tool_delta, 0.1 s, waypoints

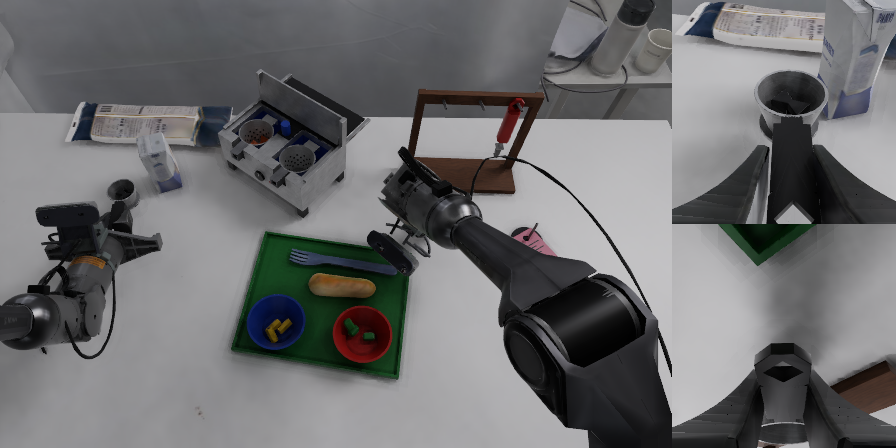R 155 681 444, 29 87 40, -69 -10 71, 20. L -342 664 432, -8 41 91, 100 -1 9, 20. Camera 722, 0 84 54, 100 0 0

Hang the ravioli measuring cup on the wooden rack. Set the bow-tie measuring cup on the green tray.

R484509479492504547480 L523556467486495513480
